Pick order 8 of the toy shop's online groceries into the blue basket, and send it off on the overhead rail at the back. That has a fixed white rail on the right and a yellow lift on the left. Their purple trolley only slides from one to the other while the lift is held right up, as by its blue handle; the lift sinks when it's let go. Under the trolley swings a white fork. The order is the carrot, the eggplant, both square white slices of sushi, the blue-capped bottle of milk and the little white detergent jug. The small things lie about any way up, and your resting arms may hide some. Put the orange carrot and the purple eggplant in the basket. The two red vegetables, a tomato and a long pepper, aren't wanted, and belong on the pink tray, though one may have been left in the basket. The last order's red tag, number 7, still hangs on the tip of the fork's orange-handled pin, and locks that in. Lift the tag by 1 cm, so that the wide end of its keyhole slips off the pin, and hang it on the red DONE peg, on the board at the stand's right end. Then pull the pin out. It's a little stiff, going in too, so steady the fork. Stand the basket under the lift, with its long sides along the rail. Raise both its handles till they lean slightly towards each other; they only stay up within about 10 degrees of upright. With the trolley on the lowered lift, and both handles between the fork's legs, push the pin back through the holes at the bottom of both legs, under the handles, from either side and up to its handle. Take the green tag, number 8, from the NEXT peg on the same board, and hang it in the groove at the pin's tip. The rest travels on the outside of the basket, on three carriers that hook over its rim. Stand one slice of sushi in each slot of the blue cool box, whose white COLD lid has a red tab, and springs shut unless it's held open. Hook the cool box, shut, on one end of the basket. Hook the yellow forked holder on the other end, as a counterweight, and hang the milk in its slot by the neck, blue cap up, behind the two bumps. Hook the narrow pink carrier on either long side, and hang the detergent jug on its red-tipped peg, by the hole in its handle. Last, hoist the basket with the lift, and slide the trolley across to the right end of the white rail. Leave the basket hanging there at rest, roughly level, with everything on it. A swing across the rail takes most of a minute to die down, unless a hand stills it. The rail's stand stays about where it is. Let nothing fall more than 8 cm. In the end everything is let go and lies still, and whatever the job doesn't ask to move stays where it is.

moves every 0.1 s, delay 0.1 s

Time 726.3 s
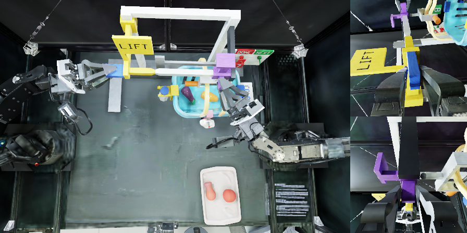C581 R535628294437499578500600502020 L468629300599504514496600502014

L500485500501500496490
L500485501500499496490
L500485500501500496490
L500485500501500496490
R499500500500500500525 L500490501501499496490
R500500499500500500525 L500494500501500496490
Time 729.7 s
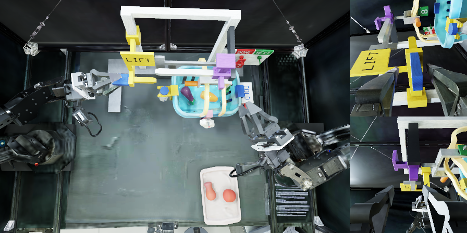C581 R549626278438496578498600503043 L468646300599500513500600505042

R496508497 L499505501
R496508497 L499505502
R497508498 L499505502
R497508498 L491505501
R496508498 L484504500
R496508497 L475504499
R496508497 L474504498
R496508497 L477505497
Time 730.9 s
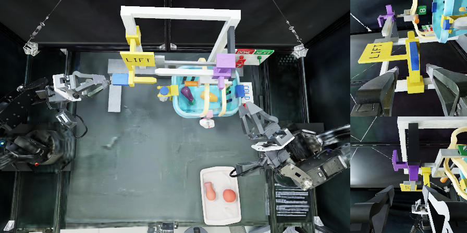C581 R549626278438496578498600503043 L456646298599500514500600505042

R497507498 L490506499
R497507498 L490505499
R497507498 L490505500
R497507498 L492505500
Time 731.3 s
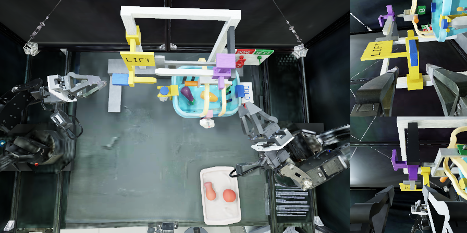C581 R549626278437497578498600503043 L453646297599500514500600505042

R497507498 L495505501
R497507498 L498505501
R497506498 L499506501497499500500
R497506498 L499505501497499500500
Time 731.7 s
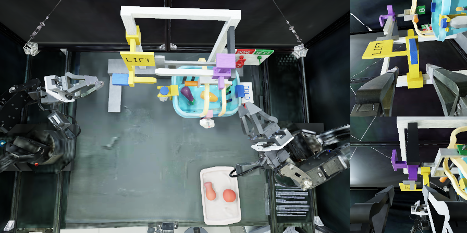C581 R549627278437497578499600503043 L452646297599500514500600505042

R498505498 L499505500
R498505498 L499505501
R498505498 L499505501
R498504498 L499505501
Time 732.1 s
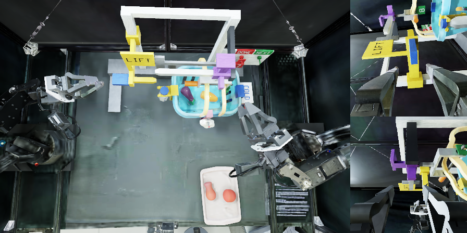C581 R549627278437497578499600503043 L452646297599500514500600505042

R498504498 L499506501497499500500
R498504498 L499505501
R498503498 L499505501
R498503498 L499504502
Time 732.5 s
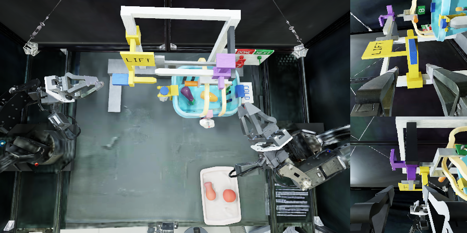C581 R548627278437497578499600503043 L452646297599500514500600505042

R498503498 L499504501
R498503498 L499504501
R498503498 L499505502497499500500
R498503498 L499505501497499500500
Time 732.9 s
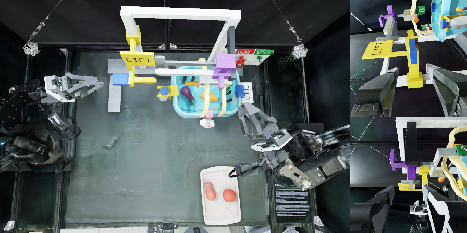C581 R548627278437497578499600503043 L452646297599500514500600505042

R498503498 L499505502
R498503498 L499505502497499500500
R498503499 L499505502497499500500
R498503498 L499505502497499500500
R498503498 L499505502497499500500
R498503499 L499505501
R499502499 L499505502497499500500
R499502499 L499505502497499500500
R499502499 L499505502497499500500
R498503499 L499505502497499500500
done
